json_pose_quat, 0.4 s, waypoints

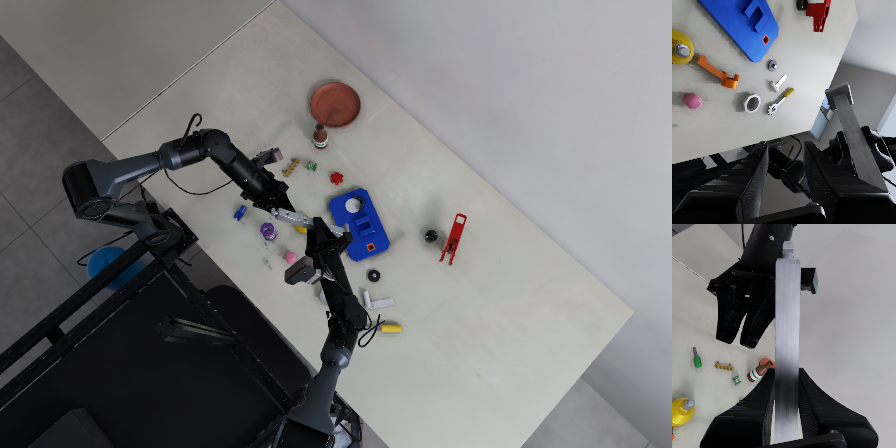R 267 -13 293, 41 90 -13, 65 -20 73, 18. L 245 67 259, 12 -77 -63, 35 -56 75, 33. Camera 105 -255 1337, 18 20 -96, 73 -68 0
{"right": {"position": [0.267, -0.013, 0.293], "rotation": [0.101, -0.414, -0.626, -0.653], "gripper": 0.018}, "left": {"position": [0.245, 0.067, 0.259], "rotation": [0.432, 0.882, 0.185, -0.021], "gripper": 0.033}}

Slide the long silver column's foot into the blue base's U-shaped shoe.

{"right": {"position": [0.218, 0.001, 0.291], "rotation": [0.149, -0.340, -0.657, -0.656], "gripper": 0.000}, "left": {"position": [0.246, 0.053, 0.264], "rotation": [0.492, 0.837, 0.229, -0.068], "gripper": 0.032}}
